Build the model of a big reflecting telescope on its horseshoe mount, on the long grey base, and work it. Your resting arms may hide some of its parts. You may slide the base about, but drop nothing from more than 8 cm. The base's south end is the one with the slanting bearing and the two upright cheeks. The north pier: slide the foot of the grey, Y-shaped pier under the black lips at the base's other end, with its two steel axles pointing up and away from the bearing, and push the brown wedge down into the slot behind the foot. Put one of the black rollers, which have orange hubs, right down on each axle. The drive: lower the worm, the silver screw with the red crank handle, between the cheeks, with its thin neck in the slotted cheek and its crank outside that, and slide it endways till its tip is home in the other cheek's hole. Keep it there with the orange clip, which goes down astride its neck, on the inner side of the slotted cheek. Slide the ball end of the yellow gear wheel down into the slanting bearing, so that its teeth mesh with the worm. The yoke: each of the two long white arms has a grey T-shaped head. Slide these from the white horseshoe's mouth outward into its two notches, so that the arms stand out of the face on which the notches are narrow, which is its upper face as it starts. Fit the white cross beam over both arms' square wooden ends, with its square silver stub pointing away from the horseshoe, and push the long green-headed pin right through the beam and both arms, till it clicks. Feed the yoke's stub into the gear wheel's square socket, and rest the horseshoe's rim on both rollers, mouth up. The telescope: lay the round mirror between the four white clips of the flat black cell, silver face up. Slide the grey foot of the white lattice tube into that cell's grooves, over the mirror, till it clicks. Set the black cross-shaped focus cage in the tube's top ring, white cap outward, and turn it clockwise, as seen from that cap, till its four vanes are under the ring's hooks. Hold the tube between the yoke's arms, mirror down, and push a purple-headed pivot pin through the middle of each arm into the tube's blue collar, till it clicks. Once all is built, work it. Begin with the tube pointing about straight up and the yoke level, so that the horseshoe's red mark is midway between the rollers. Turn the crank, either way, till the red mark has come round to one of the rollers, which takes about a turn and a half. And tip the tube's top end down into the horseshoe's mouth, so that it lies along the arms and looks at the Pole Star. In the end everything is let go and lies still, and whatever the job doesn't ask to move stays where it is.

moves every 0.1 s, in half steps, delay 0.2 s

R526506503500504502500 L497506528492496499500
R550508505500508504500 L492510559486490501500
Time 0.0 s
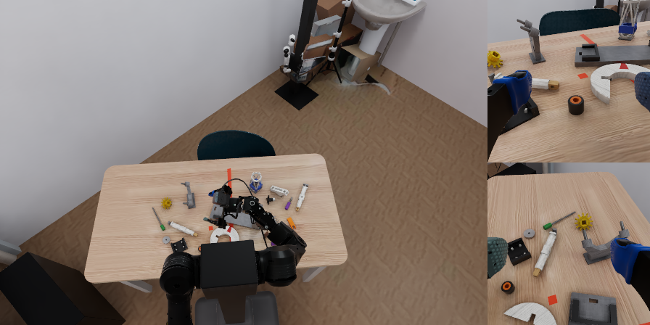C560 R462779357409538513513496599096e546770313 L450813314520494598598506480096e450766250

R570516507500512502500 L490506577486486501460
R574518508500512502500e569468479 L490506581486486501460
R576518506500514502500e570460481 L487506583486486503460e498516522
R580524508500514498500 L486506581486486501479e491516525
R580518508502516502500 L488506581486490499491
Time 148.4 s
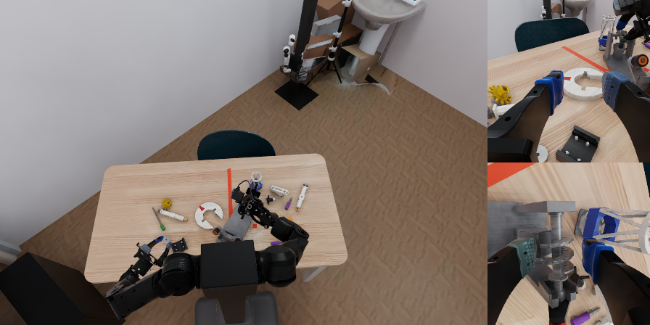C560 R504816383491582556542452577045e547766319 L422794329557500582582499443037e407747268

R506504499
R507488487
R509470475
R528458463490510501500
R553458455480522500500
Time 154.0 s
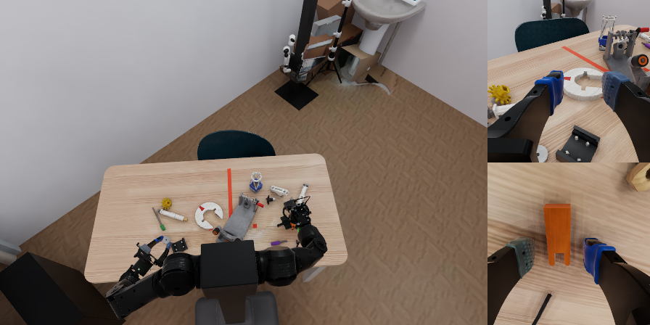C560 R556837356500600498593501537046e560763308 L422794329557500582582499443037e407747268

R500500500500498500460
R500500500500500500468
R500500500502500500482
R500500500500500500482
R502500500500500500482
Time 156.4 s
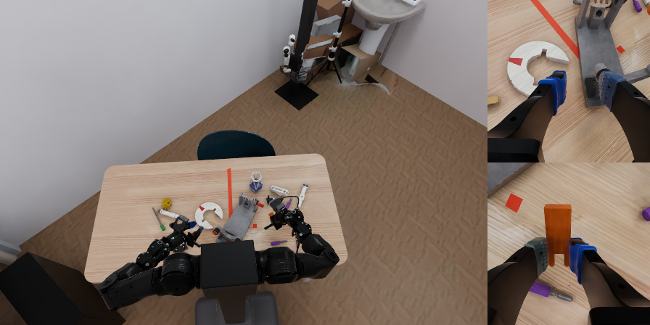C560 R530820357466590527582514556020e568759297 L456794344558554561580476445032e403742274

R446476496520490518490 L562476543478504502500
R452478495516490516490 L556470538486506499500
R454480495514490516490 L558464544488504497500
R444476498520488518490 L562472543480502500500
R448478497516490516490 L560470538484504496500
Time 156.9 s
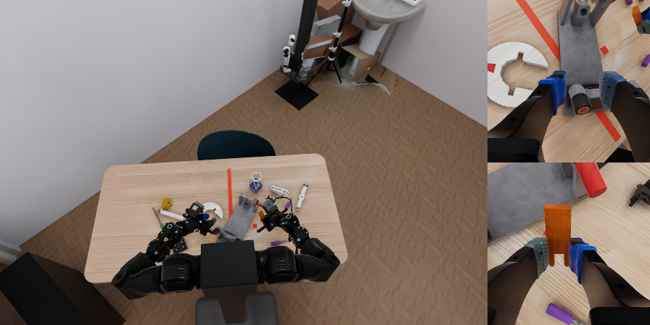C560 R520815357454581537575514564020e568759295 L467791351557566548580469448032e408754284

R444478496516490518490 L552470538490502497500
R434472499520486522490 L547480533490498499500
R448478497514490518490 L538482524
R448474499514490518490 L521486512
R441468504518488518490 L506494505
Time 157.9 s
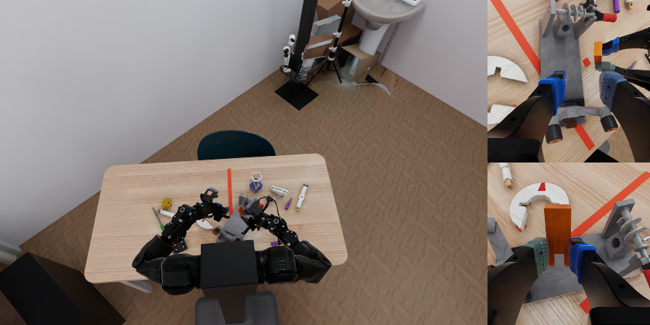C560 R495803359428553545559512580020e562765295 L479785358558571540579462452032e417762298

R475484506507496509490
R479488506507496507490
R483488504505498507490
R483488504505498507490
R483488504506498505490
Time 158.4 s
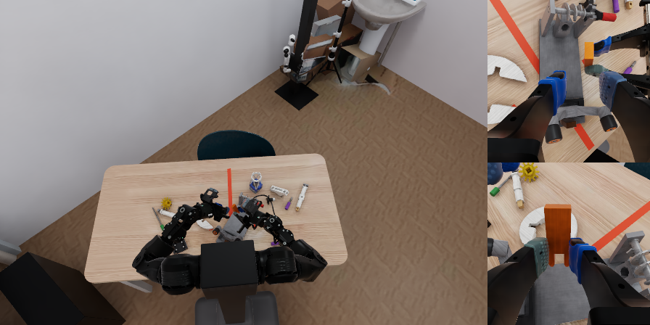C560 R490800360424545546556511582020e559767297 L479785358558571540579462452032e417762298

R483488504506498505490
R488490503504498504490
R494494503
R496498502
hold
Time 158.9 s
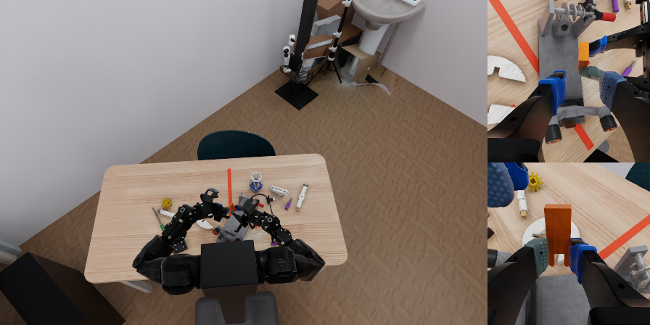C560 R487798361422541547555510583020e558768297 L480786358558571540579462452032e417762298

hold
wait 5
L511508509496502498504
L520516518494502495500
L518510518
L519506514
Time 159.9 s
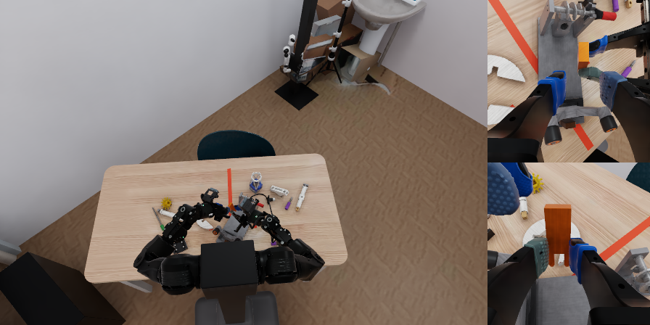C560 R487798361421541546554510583020e558769297 L481788359559571538578459453035e418763299

L515508514
L515510512
L511504511
L511504509
L511504509
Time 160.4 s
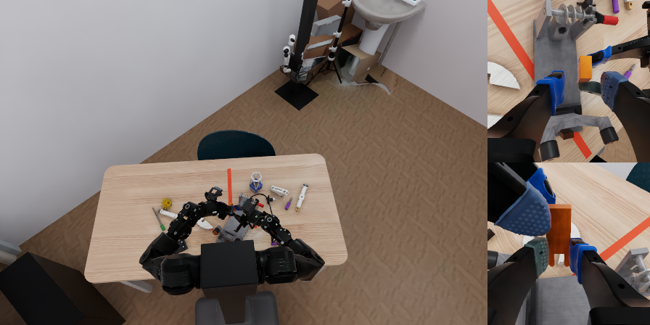C560 R487798361421541546554510583020e558769297 L484791362560571537578459453035e422765301

L511506507
L511506507
L507504507
L506500505
L502496504500500498465
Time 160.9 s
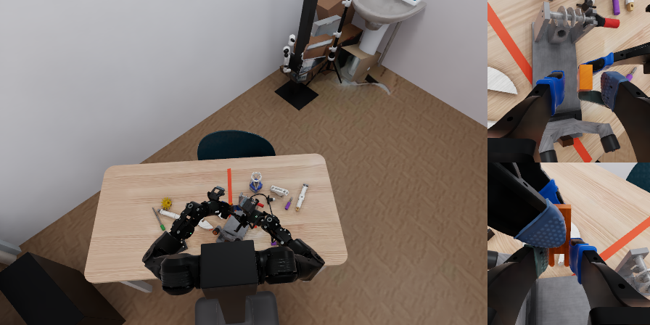C560 R487798361421541546554510583020e558769297 L486793363560571537578458453035e423765302

L502496502500500498465
L500496504502500500478
L500496502502500500491
L500496504502500500491
L500496504500500500491
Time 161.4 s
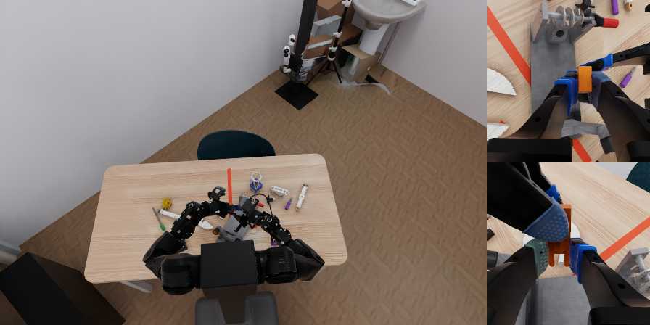C560 R487798361421541547554510583020e558769297 L486793363561571536578458453010e424766302

L500496504
L500496504
L500496504
L500496504
L500496504
L500496504
L500496504
hold
R500500498500500500514
R502500498500500500512
R502500500500500500510
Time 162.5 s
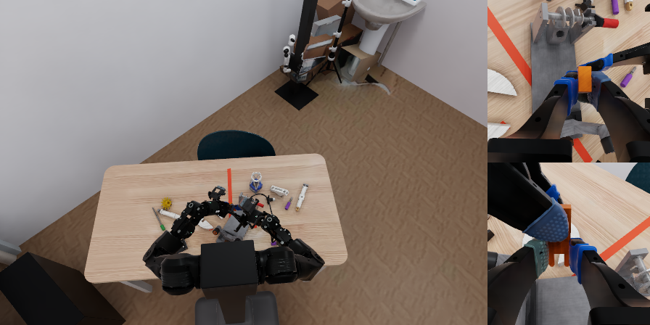C560 R487798361421541547555510583021e558768297 L486793363560571536577459452010e424765303

hold
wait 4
R511496493
R517492490
R521492488
R519494490
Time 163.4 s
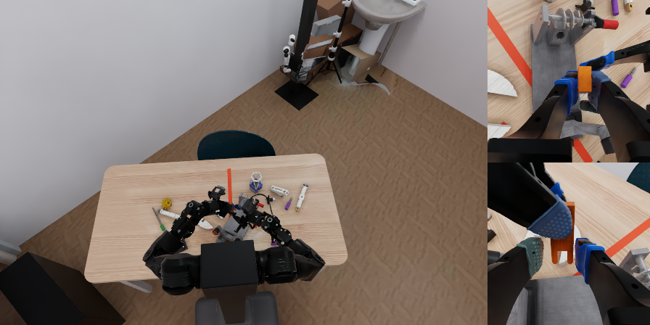C560 R488797360421540546554510583031e559768297 L486792363560571537577459452010e424765303

R517496492
R515494491
R515494493
R513494491
R513496493
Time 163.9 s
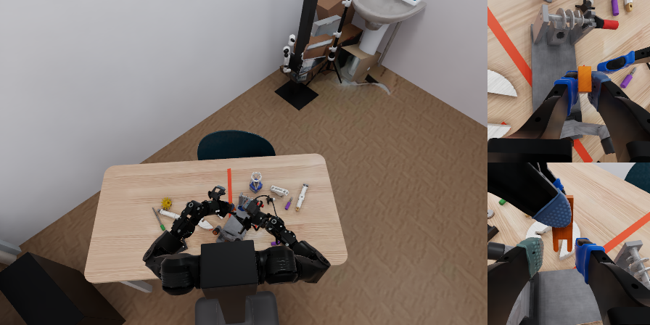C560 R491795358421540546554510583031e562765295 L486792363560571537577459452010e424765303

R509498495
R504500498
hold
hold
hold
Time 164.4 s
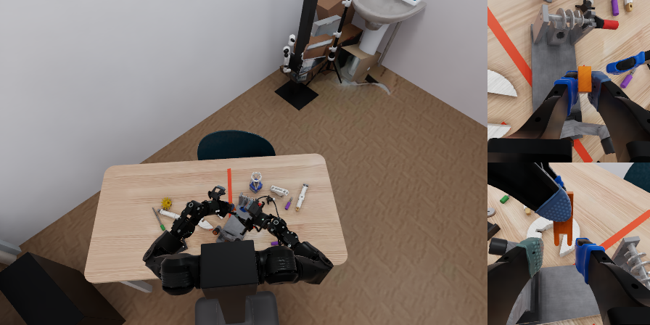C560 R493795357421540546554510583031e564763293 L486792363560571537577459452010e424765303

R530500501504502502500
R560500500506506503500
R582510500506510501500 L513504507504498504491
R585514497508510501500 L525508515507496509491
R585516497508512501500 L539508516509500509491
R555514496502506498500 L527502511508502505491
R555514496502506500500 L531502513509500507491
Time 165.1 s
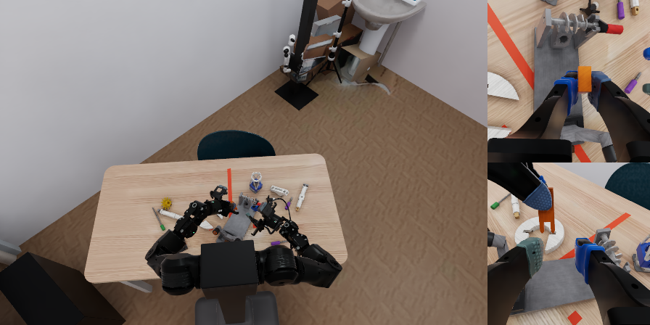C560 R508793358422530555560506580031e569757290 L489794365556572540580463453010e426766305

R564506499510510505500 L536506520513496513491
R583512498510514501500 L548506521514498516491
R553514495502508498500 L535500514509500509491
R555512498502506500500 L535502516511500511491
R562506498508506505500 L536506522514496516491
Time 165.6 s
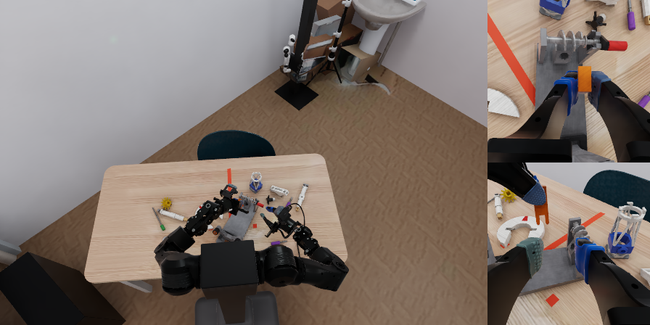C560 R523795358426525563565504576031e573752287 L497795369549573547584474453010e433767309

R572510501506510501500 L546506519514500516491
R544510499502506498500 L533500511509502509491
R530506499 L531500515509500509491
R526504499502502500500 L530502519511498511491
R528502501 L537502516509500509491
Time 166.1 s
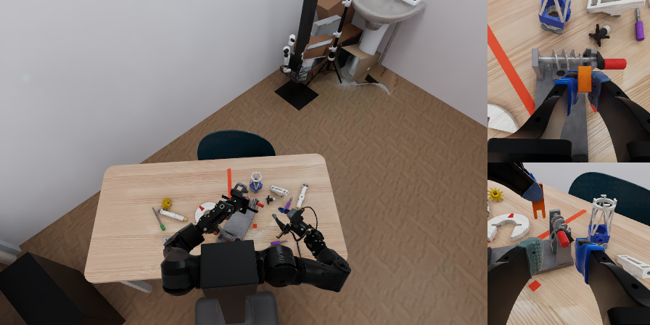C560 R533795357428519566568503573031e574750287 L503797374539574556588488454010e440768314

R524504500502502500500 L531500513509500507491
R520502500 L523500510507500507491
R512502501e505490509 L519504506506500505491
Re505490509 L516506506
L514510505504500504491
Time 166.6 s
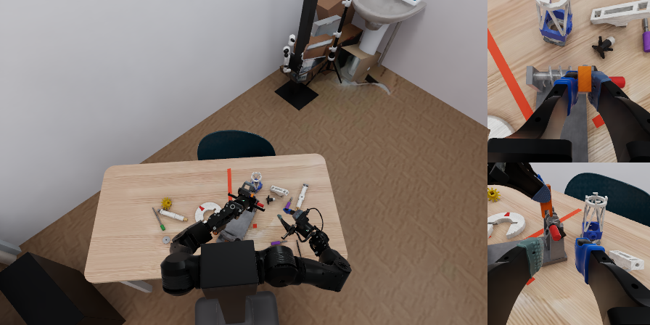C560 R538796357428517568569502572031e574750287 L508799377533572560589496455010e447767316

R504498504 L512510505
L514508503
L508502503
L506500501
hold
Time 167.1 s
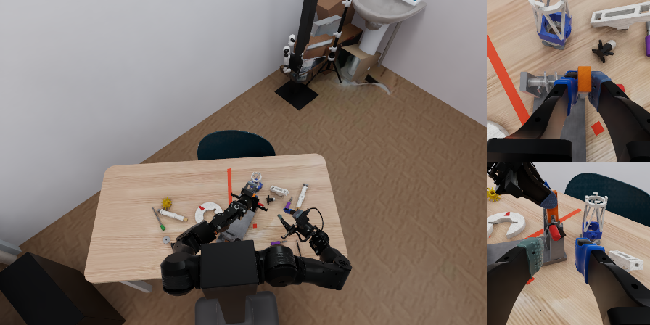C560 R538796357428518567569502573031e574749288 L510801378532572561590498456010e449767317

hold
hold
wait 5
L502502504500502502491
L501504510500502504491
L501502508
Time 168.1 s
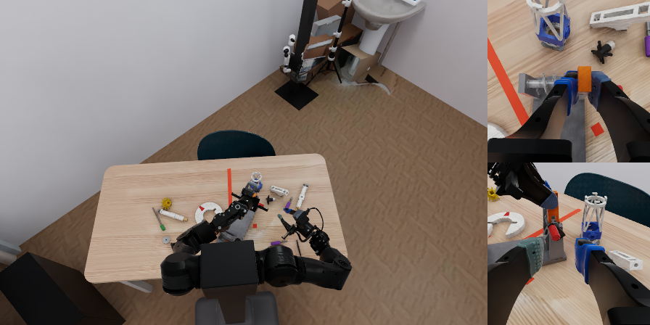C560 R538796357428518567569502573031e574749288 L511801378532572561589499455010e450767317

hold
hold
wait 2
L498504498
L496508498
L496514498
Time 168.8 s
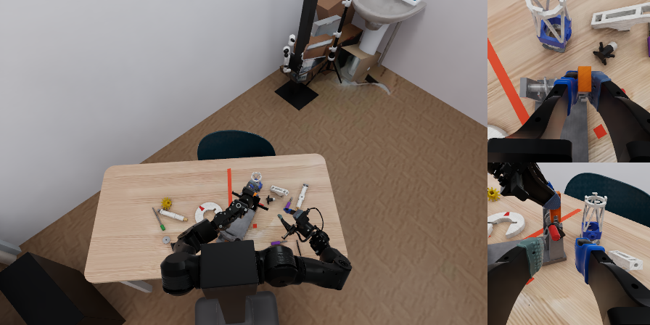C560 R538796357428518567569502573031e574749288 L511801379531572562589500455010e451766318

L496518498
L496520496
L499522494
L499524494
L497530492
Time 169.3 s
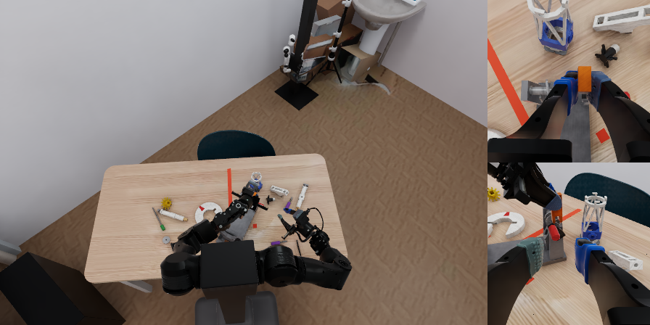C560 R538796357428518567569502573031e574749288 L511802380532570564589501455010e451767318

L497526490
L495526489494500501491
L495528489
L495528489494498501491
L493524487492498501491
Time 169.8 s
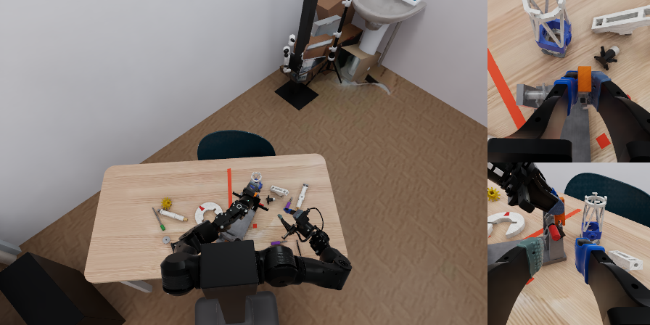C560 R538796357428518567569502573031e574749288 L512804381533569564589501453010e452767317

L493522487492498503491e494498501
L491520487492498503491e494498501
L491520487492500503491
L491520487492500503491
L491520487492500503491
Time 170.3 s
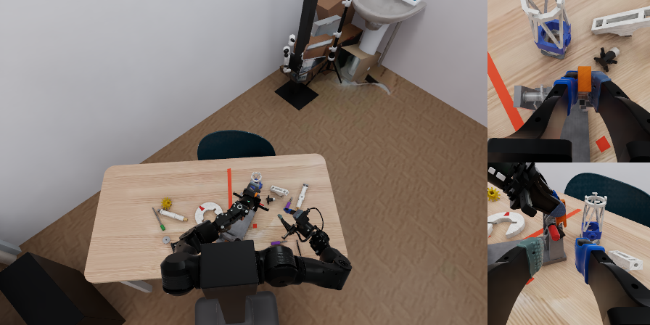C560 R538796357428518567569502573031e574749288 L512805381533569565589501454010e452767317

L491520487492500503491
L491520487492500503491
L491520487492500503491
L491520487492500503491
L491520487492498503491
L491518489492498503491
L491518489492498503491
L493518489492498501491
L491518489492498501491
L491518489492498503491
L491518489492498503491
L493518489492498503491
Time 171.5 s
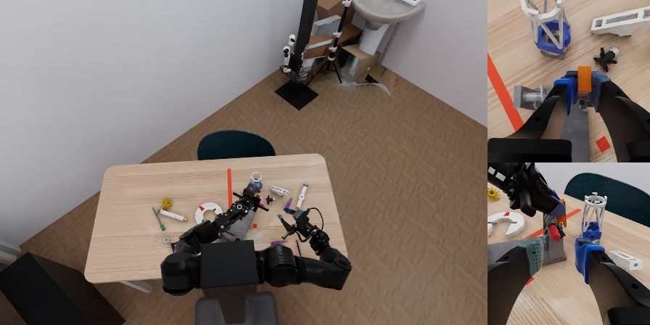C560 R538796357428518567569502573031e574749288 L512805381533568565589501454010e451767317

L491518489492498503491
L491518489492498503491
L493518489492498503491
L495506491496500502491
L496496496500500500491
L496486496
L498476496
L497478494496498502491
L492480495496496504491
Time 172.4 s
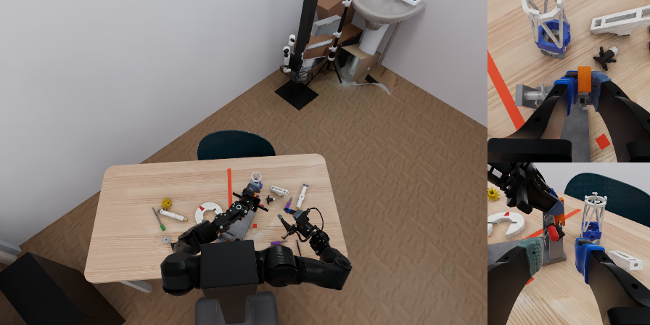C560 R538796357428518567569502573031e574749288 L512804380533570564588501453010e451767318

L494488495496496502491
L496498496496496502491
hold
L501490510
L503488510506498499491
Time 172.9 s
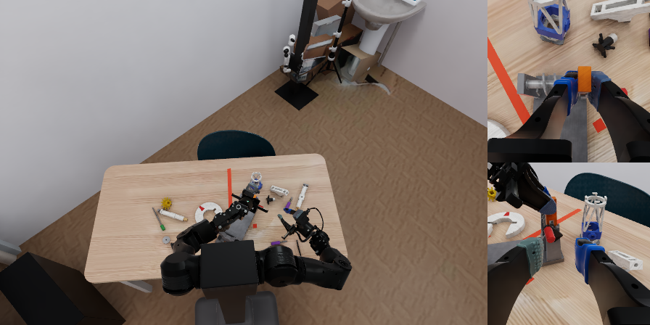C560 R538796357428518567569502573031e574749288 L510803377530575559589500455010e450766318

L503488510506498499491
L503488510506500499491
L503488510506500499491
L503488510506498499491
L503488510506498499491
L503488510506500499491
L503488510506498499491
L503488510506498499491
L503488510506500499491
L503488510506498499491
L503492510506498499491
L503496510506500499491
L503498510
L503500508
L503504508504498496491
L503506508504498498491
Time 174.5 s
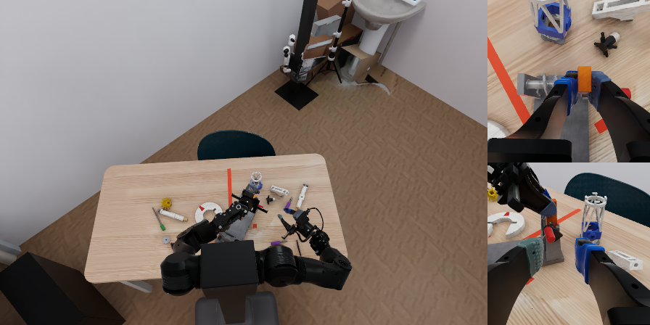C560 R538796357428518567569502573031e574749288 L510805377530574560589500454010e450767318

L503506510504498498491
L503504510506498499491
L503498510506498499491
L503492508506498499491
L501492508506498499491
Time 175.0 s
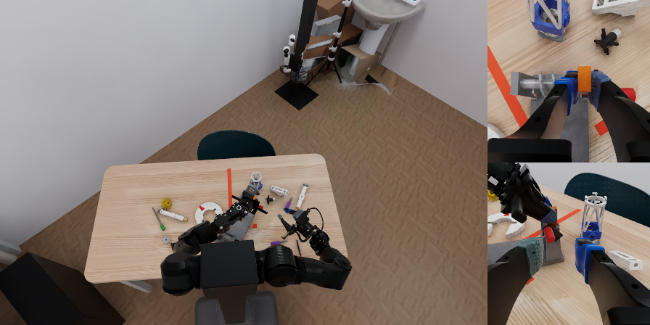C560 R538796357428518567569502573031e574749288 L510808377530575559589500454010e451767317

L501494508504498498491
L503492508
L503492508506498499491
L501492508506498499491
L503492508506498499491
L503492508504498498491
L503492508
L501494508506498499491
L501492510506498499491
L501492508
L503492508504498498514
L503492508504498498511
L503492508506498499508
L505486511508498497500
L507486511506498497500
L507484511508500497500
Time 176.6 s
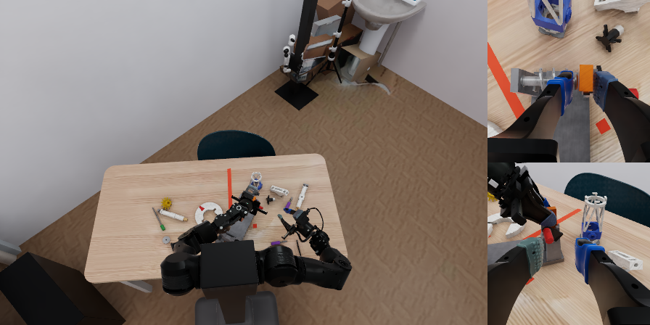C560 R538796357428518567569502573031e574749288 L510809377529576558589500455020e451767317

L505484513508500497500
L507484513508500497500
L502466502508498497500
L497448492508498497500
L479446490508502499500
L460458496508504501500
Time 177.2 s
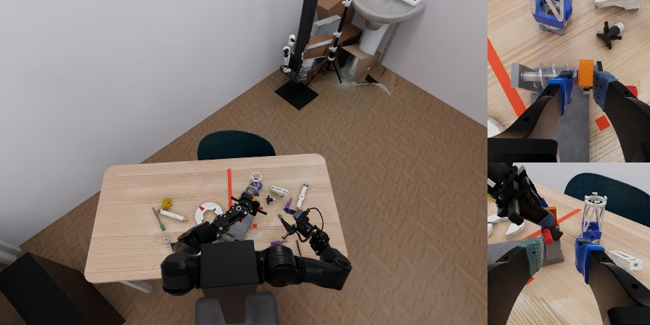C560 R538796357428518567569502573031e574749288 L509806374529576558590500456020e448767316

L437472506509502507500
L427482511509502511500
L422488512509504511500e450496481
L448486517509502507500e470500483
L446490515507500509520
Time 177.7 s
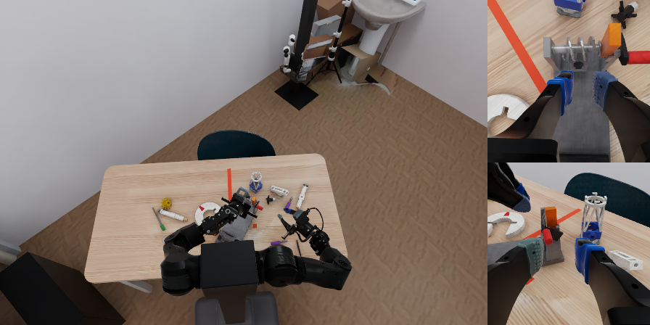C560 R538796357428518567569502573031e574749288 L495804371526578556587506450020e437766314

L441498508505506515520
L424498512504504519512
L448492517507502511500
L450492519509504513500
L442496516506506519500
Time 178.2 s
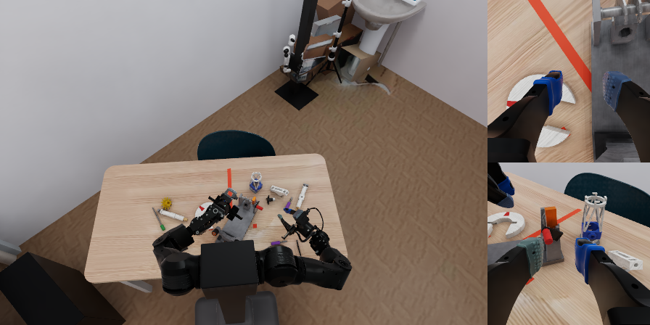C560 R538796357428518567569502573031e574749288 L480807371517583554584516448039e429764312

L428498519506506523500
L428500521508506525500
L425502523507506527500
L434502519506506525500
L433500521508506523500e485492492
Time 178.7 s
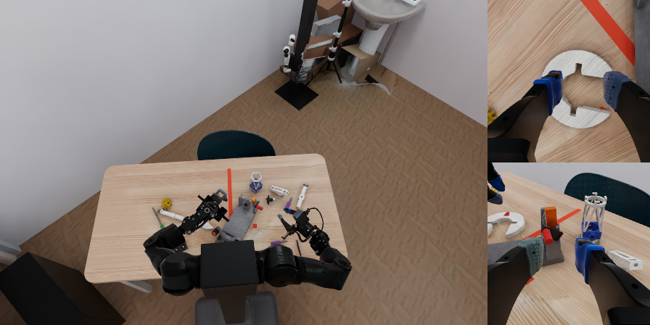C560 R538796357428518567569502573031e574749288 L465810371505586551576530442039e422760310

L431502521508508523500e485492490
L431504521508506523500
L432510517506508523500
L434510519508508521500
L430510519508508521500
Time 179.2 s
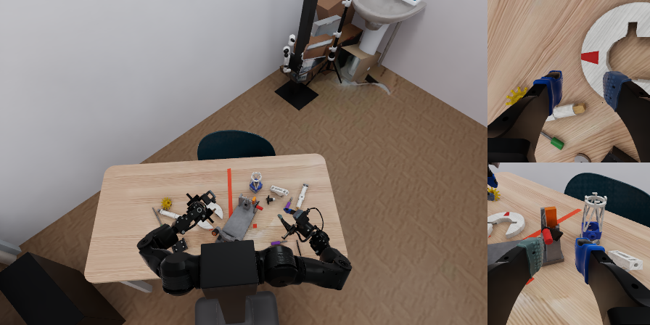C560 R538796357428518567569502573031e574749288 L447814372489586551564545438039e418757309

L456500518507506513500
L458500520507506513500
L449504525509508515500
L433510523508506519500e499504492
L456502520509506511500e501506492
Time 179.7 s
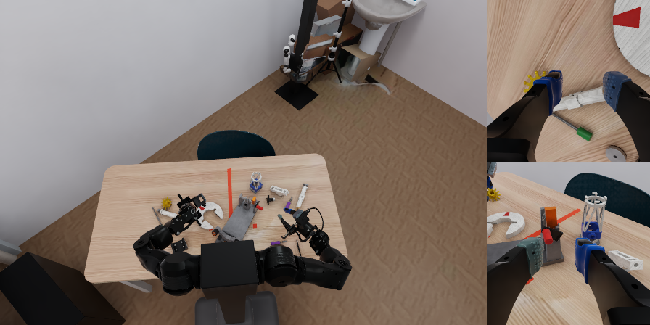C560 R538796357428518567569502573031e574749288 L432819373478583551553554435039e416756307

L464504516507504507500
L464508514505504509500
L460504518505502511500
L472500519505504507500
L482498518508504503500
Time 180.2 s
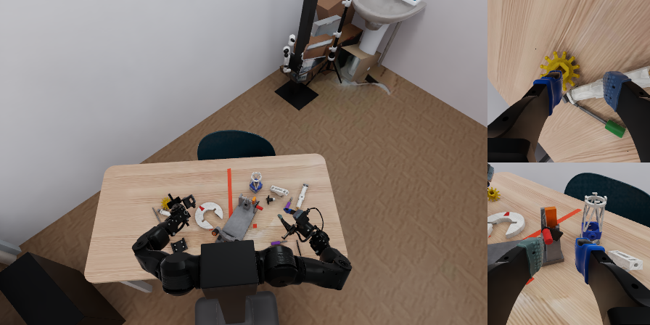C560 R538796357428518567569502573031e574749288 L418822375469579552546561435039e415756306

L488494521508504503500
L492494519506504501500
L494492519506504501500
L498492522508506501500
L498492522508506501500
